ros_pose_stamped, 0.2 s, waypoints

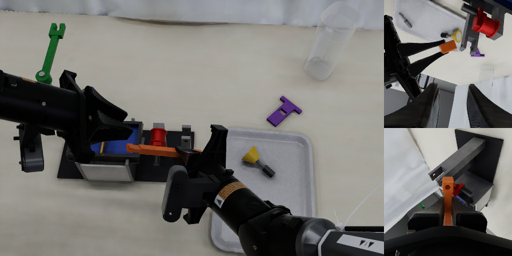R 275 -4 148, 68 56 -46, -66 21 -72, 10. L 276 89 235, 20 -73 -65, 90 40 -18, 26. Camera -15 -45 743, 50 4 -86, 8 -100 0
right_pose: {position: {x: 0.2751, y: -0.0039, z: 0.1481}, orientation: {x: -0.624, y: 0.585, z: -0.066, w: 0.514}}
right_gripper: {position: 0.0095}
left_pose: {position: {x: 0.2762, y: 0.0894, z: 0.2345}, orientation: {x: 0.462, y: 0.781, z: -0.292, w: 0.302}}
left_gripper: {position: 0.0263}

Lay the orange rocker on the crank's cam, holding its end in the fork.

right_pose: {position: {x: 0.2870, y: 0.0053, z: 0.1774}, orientation: {x: -0.644, y: 0.500, z: -0.152, w: 0.558}}
right_gripper: {position: 0.0000}
left_pose: {position: {x: 0.2760, y: 0.0891, z: 0.2345}, orientation: {x: 0.462, y: 0.781, z: -0.292, w: 0.302}}
left_gripper: {position: 0.0265}
